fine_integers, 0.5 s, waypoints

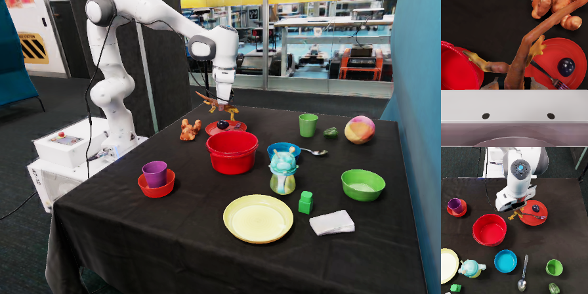R 511 29 170, -13 -7 -99, -47 88 0, 27. Camera 992 -922 541, -41 79 -46, 90 43 -6
51146,2897,17003,7319,-29089,506,2698

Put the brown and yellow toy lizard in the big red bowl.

60501,-8539,15847,6908,-27459,1112,30
